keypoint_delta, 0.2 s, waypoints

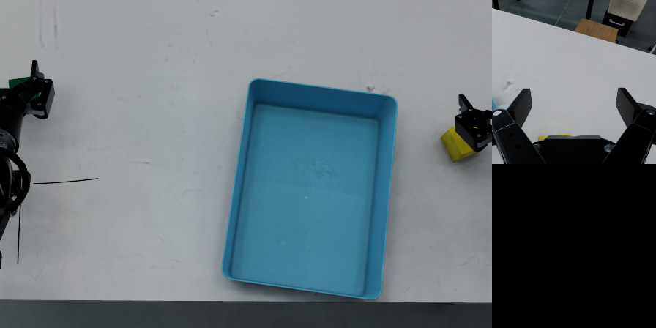R 369 913 353, -18 55 81, 95 -11 28, 88. L -369 912 393, -11 40 91, -99 -13 -6, 88. Camera 1056, 0 97 25, 100 0 0

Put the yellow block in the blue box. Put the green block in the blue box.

R500498502503527474501530480 L502500501495528484496522489
